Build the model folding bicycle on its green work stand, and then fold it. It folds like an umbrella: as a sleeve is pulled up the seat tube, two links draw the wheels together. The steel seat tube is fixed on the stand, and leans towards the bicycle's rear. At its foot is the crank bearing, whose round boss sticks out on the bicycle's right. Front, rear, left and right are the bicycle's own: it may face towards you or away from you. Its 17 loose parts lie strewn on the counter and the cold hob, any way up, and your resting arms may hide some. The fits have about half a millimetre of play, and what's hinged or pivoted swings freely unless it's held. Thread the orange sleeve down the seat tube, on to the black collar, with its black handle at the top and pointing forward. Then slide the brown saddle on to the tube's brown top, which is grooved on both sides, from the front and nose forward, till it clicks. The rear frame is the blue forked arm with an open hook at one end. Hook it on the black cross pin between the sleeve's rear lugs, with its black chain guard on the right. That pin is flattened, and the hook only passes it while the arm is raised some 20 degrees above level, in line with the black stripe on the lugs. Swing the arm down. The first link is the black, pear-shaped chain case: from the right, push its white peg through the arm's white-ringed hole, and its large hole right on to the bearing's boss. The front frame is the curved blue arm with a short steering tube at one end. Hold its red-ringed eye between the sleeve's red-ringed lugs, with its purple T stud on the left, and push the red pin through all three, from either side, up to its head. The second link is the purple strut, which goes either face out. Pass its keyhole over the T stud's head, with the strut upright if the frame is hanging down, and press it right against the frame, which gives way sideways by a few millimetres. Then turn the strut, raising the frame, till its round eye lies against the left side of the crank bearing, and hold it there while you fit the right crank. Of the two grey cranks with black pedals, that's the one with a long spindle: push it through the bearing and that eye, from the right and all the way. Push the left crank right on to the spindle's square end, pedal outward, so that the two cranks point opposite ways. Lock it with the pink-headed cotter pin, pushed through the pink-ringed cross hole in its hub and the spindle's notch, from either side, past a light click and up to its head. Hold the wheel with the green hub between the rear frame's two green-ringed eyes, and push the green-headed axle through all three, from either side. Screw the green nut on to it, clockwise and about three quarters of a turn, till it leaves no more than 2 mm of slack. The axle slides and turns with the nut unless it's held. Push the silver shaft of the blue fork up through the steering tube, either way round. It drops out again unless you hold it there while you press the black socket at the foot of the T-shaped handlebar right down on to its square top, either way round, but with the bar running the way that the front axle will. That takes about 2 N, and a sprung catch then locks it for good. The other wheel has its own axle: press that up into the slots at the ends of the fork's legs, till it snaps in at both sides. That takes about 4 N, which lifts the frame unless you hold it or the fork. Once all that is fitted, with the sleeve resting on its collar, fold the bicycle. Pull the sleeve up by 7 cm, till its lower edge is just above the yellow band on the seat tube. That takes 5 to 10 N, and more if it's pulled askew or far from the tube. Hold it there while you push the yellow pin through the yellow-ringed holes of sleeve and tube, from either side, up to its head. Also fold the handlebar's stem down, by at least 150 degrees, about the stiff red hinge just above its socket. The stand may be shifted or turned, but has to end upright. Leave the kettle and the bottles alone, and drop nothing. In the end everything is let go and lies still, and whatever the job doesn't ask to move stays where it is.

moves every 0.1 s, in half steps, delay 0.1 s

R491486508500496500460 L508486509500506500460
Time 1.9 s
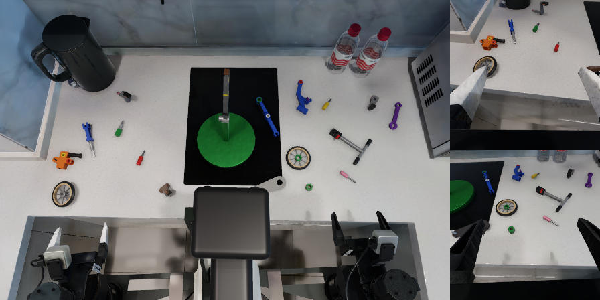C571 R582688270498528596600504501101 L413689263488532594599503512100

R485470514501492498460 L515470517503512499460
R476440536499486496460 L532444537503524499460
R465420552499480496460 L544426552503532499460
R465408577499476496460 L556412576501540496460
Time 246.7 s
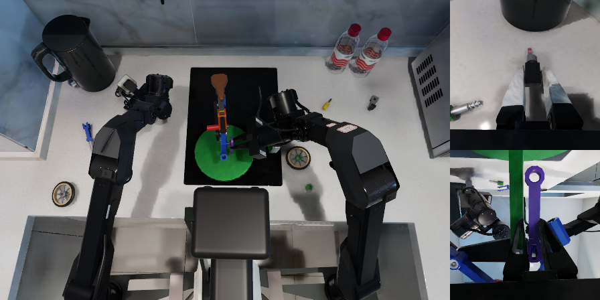C571 R506700320415552493508500400011 L417722373427547550556499583015

R502494494
R501496496
R501496498
R501496498
R501496498
R501496498
R501496498
R501496498
R501496498
R499496497
hold
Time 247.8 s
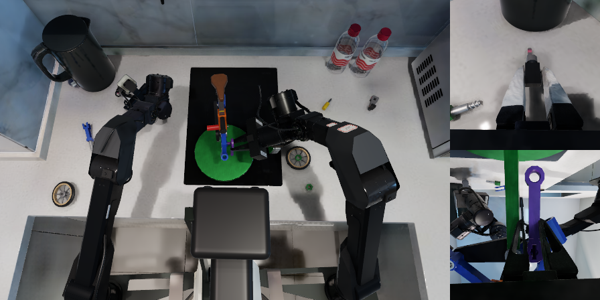C571 R506700319415552492509500400011 L417722373427547550556499583015

hold
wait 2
R499500497501500503490
R495500496
R495504496
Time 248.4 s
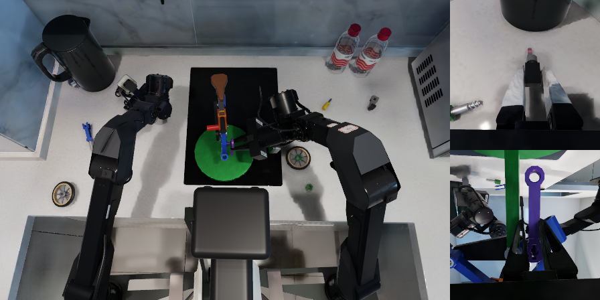C571 R506700319414551492509501400011 L417722373427547550556499583015

R495504496
R495502496
R495498496
R494498498
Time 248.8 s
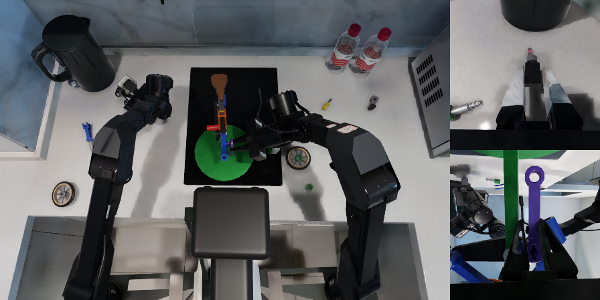C571 R506700319414551492509501400011 L417722373427547550556499583015

R494500500
R494502498
R494504498
R495502496
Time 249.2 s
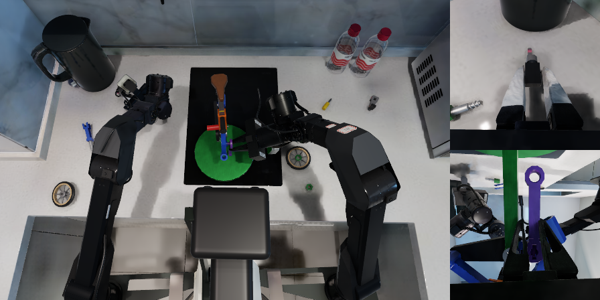C571 R505700319414551492509501400011 L417722373427547550556499583015

R494498494
R493498496
R495496496
R494498498
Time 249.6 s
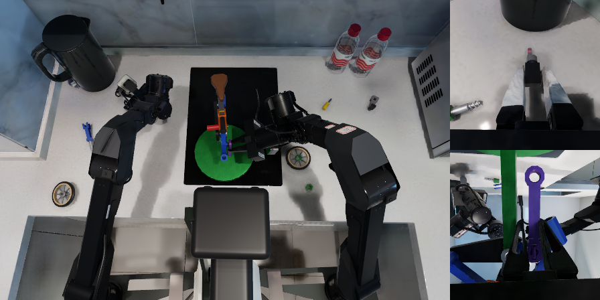C571 R504700318414551492509501400011 L417722373427547550556499583015

R494502498
R494502498
R496502499
R496502499
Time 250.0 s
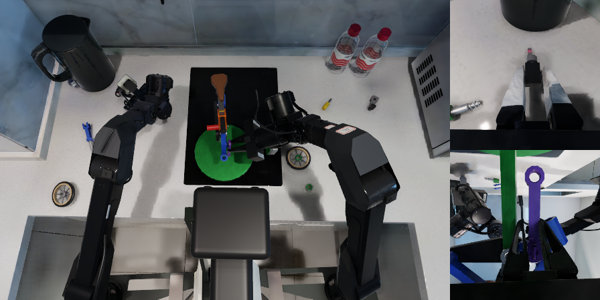C571 R504700318414551492509501400011 L417722373427547550556499583015

R496502499
R496502499
R496502499
R496502499
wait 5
R504500501496500499490
R506500502494500498490
R505500504
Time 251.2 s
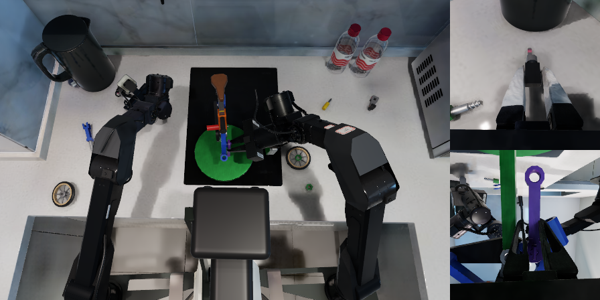C571 R504700318414551492510500400011 L417722373427547550556499583015

R503500503
R497500501
R492498499
R490500499
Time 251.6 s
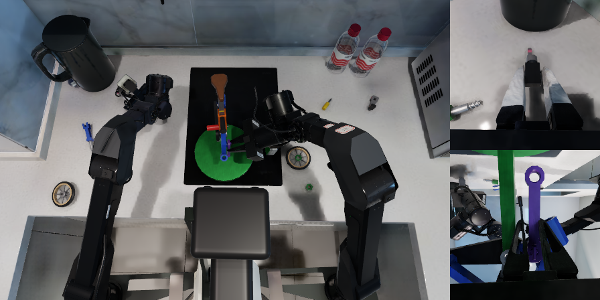C571 R504700318415551491509498400011 L417722373427547550556499583015

R490500499
R494500498
R500500500500500500490
hold
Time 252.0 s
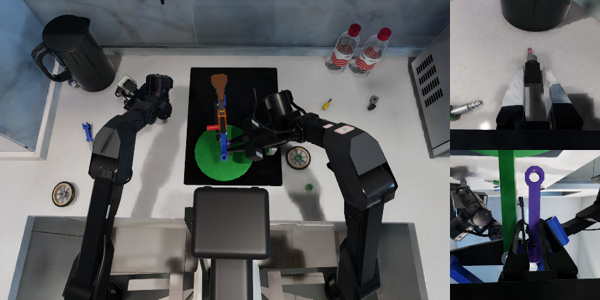C571 R503700318415552492509498400011 L417722373427547550556499583015

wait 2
R502496492510500501490
R507494485519500500490
R510484476537500501490
R512476470550498501490
R511472472558498504490
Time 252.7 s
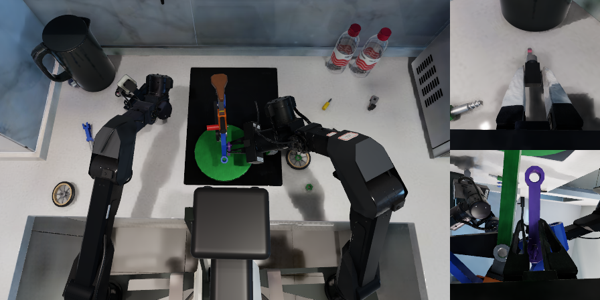C571 R504699316415552502508517402011 L417722373427547550556499583015

R509470478560500504490
R507472485559500506490
R504472487559500506490
R502474492559500506490
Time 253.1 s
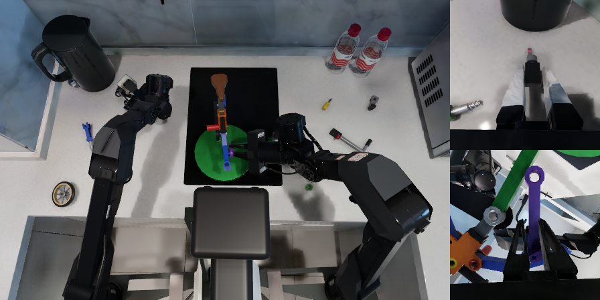C571 R505693314413544522508556418011 L417722373427547550556499583015

R502474492559498506490
R501478496557500505490
R503482499555500507490
R503488499544496508490
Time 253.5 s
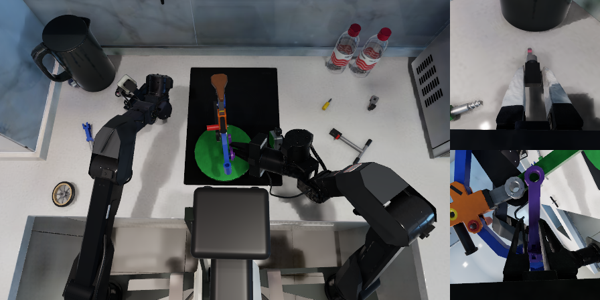C571 R505688313411527537505586449011 L417722373427547550556499583015

R501496503532496506490
R503502503516498503490
hold
hold
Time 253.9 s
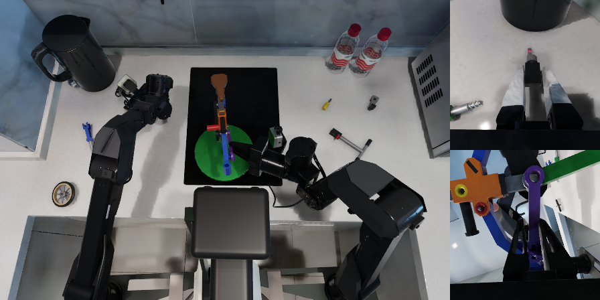C571 R505686313410517539502594466011 L417722373427547550556499583015

hold
hold
hold
hold
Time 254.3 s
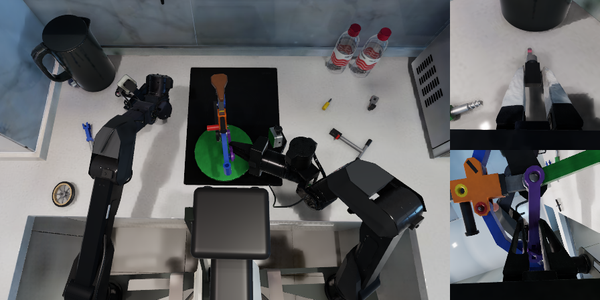C571 R505686313409517539502594466011 L417722373427547550556499583015

L500492500
L503484499
L507474498
L511462499501502498490
L526458504492516491490
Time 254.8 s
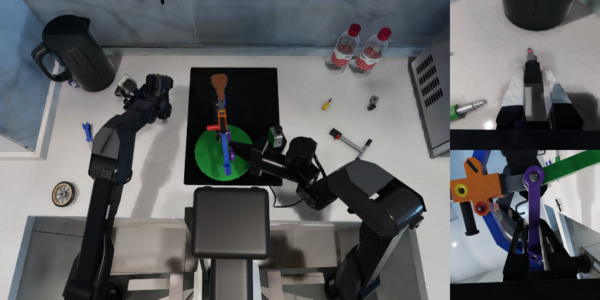C571 R505686313409516539502594466011 L417721372427548549556502583015

L537460503485528487490
L552468502478550485490
L565476502470566482490
L576472491474576481490
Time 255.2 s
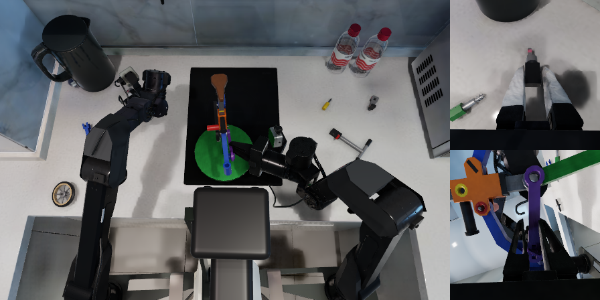C571 R505686313409516539502594466011 L426718373447563557577507563015

L585464485481584481490
L588452467488588484490
L587444458496590486490
L585434443504590487490
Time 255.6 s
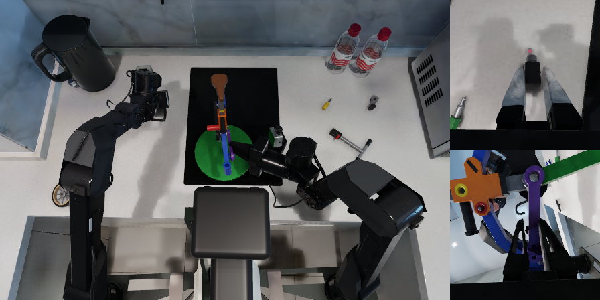C571 R505686313409516539502594466011 L446714368497576565600502503015

L581428436512588487490
L577424422521588486490
L573422414528588484490
L560424404535582484490
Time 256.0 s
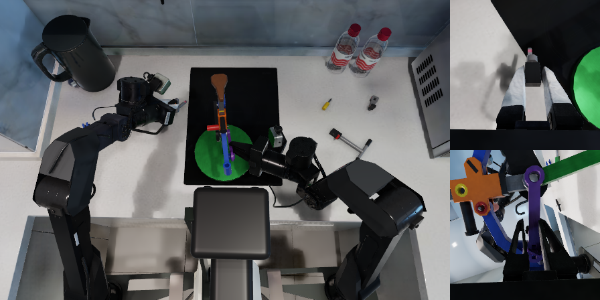C571 R505686313409516539502594466011 L464702354547569556579496439015

L553424397540580481490
L539432397542570480490
L531436403543562478490
L518450418535546482490
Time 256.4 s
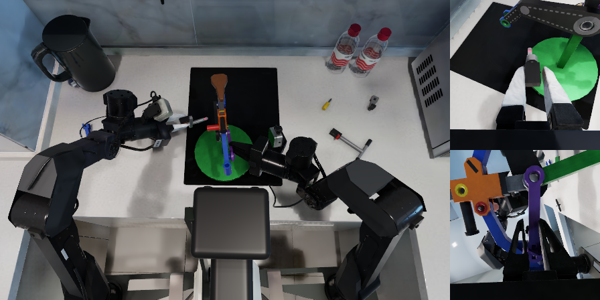C571 R505686313409516539502594466011 L476689333582546534534510406015

L510458436530534486490
L503472459520522490490
L499480477513512493490
L499490491507504498490
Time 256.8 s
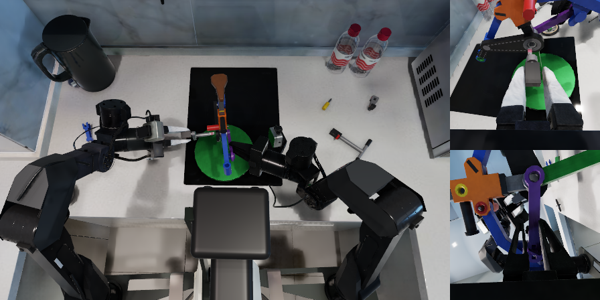C571 R505686313409516539502594466011 L478683321592533521513524404015

L499494497
L500496500
hold
L499496502
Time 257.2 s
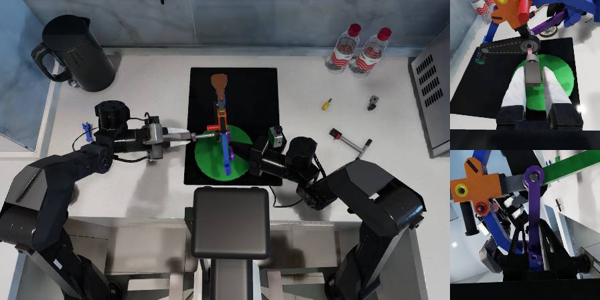C571 R505686313409516539502594466011 L478682320592532520512525404015

L499496502
L499496502
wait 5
L502498501
L505498504498502499490
L508498502
L511500504
L510504501
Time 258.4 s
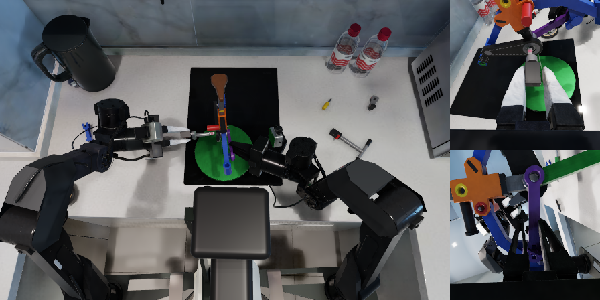C571 R505686313409516539502594466011 L478681321593532520512526404015

L508506501
L506502500
L506498500
L505498497
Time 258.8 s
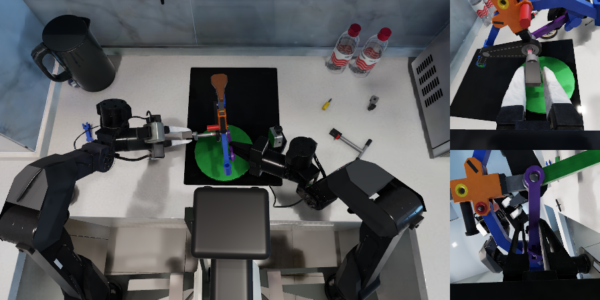C571 R505686313409516539502594466011 L479681320593532520512525404015

L506498495
L508502494
L508504496
L507500498
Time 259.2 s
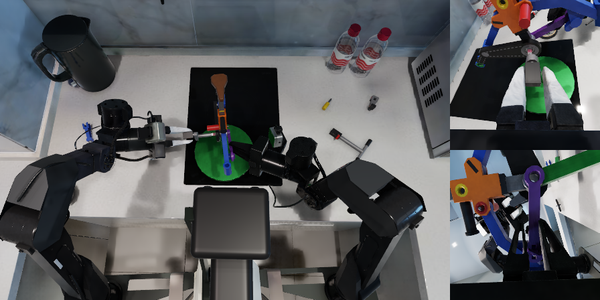C571 R505686313409516539502594466011 L480682320592532520512525404015

L506498500
L512500502
L516502503
L517502505
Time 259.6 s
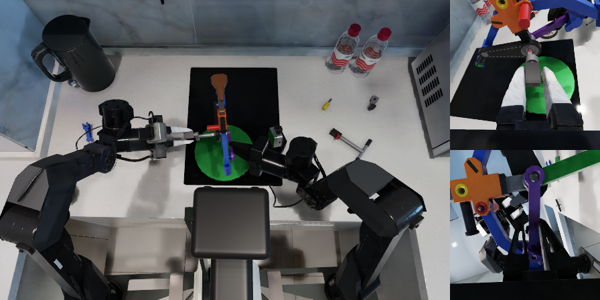C571 R505686313409516539502594466011 L481682320592533520512525404015

L518500504
L518500504
L516498503
L516500503
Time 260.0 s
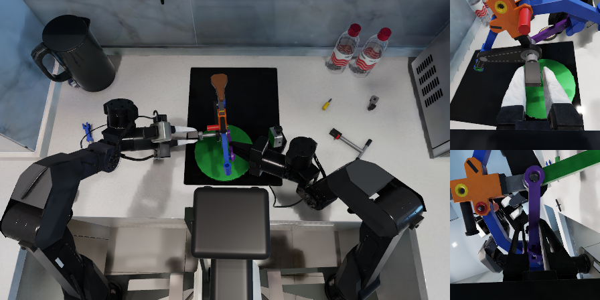C571 R505686313409516539502594466011 L483682321592533520512525404015

L518500502
L516498501
L516498501
L516498503
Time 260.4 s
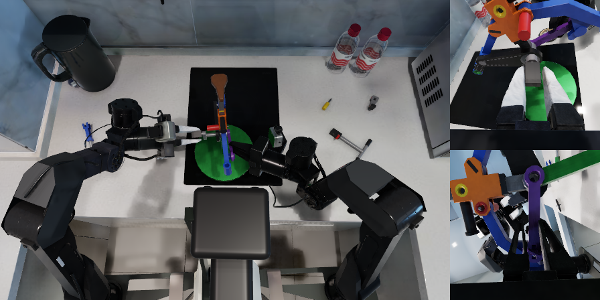C571 R505686313409516539502594466011 L485682321592533520512525404015

L514500502
L516500503
L518498502
L516498501
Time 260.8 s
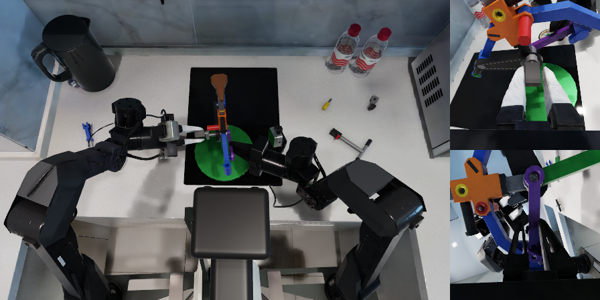C571 R505686313409516539502594466011 L487682321592533520512525404015

L518498502
L518498502
L516498501
L516498501
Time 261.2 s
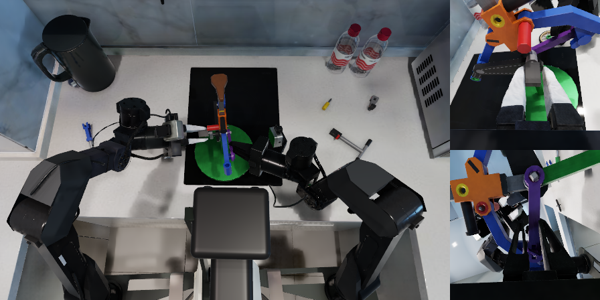C571 R505686313409516539502594466011 L490682322592533520512525404015

L520498502
L523498501
L500500500500500500490
L500500500
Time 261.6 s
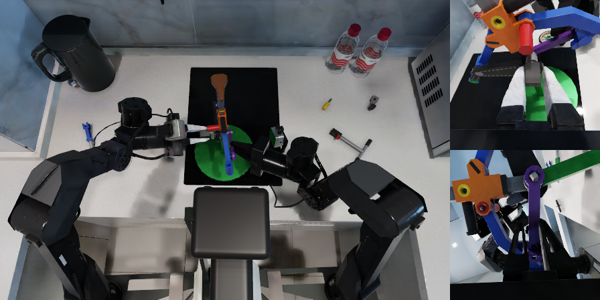C571 R506686313410516540502594466011 L490682322592533520512524404015

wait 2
L501502498499498497490
L501502496499496496490
L503502499
L504506501
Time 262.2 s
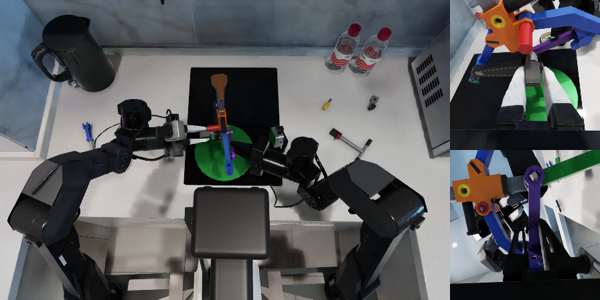C571 R506686313410516540502594466011 L490682322592532521514524404015

L504500501
L504492501
L505494497
L506498494
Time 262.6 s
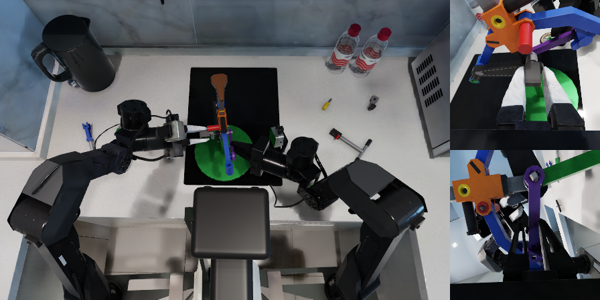C571 R506686313410516540502594466011 L490682322592531522514524404015

L508502494
L510504495
L509502497
L509498499
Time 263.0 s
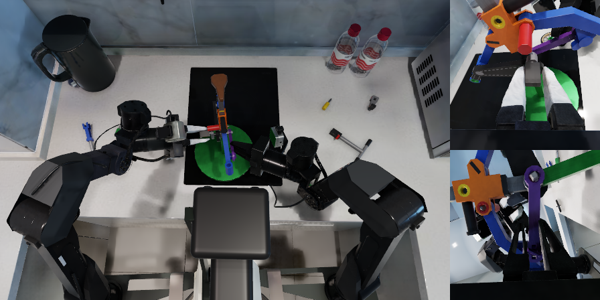C571 R506686313410516540502594466011 L491682322592532523515525404015

L515498500
L520500502
L520502502
L500500500500500500490
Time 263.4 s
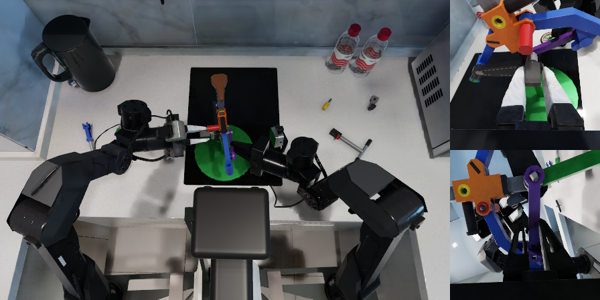C571 R506686313410516539502594466011 L491682322592532522515524404015

L500500500
hold
hold
L501502498499500497490
L499504497497500497490
